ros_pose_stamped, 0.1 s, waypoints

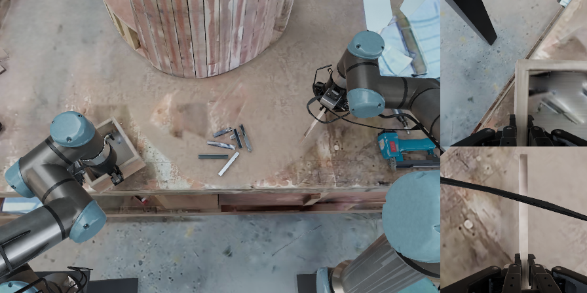R 554 -364 97, 0 1 -100, 64 77 1, 10. L 348 286 110, 0 0 -100, 83 56 0, 14. Camera 72 -12 1003, 37 -1 -93, -2 -100 0
right_pose: {position: {x: 0.5539, y: -0.3638, z: 0.0975}, orientation: {x: 0.342, y: 0.940, z: 0.004, w: 0.001}}
right_gripper: {position: 0.0097}
left_pose: {position: {x: 0.3481, y: 0.2855, z: 0.1103}, orientation: {x: 0.471, y: 0.882, z: -0.001, w: 0.002}}
left_gripper: {position: 0.0136}

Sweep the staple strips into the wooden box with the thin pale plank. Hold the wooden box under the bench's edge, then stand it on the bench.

right_pose: {position: {x: 0.5586, y: -0.2893, z: 0.0965}, orientation: {x: 0.152, y: 0.988, z: 0.000, w: -0.003}}
right_gripper: {position: 0.0000}
left_pose: {position: {x: 0.2675, y: 0.2111, z: 0.1097}, orientation: {x: 0.542, y: 0.841, z: 0.003, w: 0.000}}
left_gripper: {position: 0.0004}
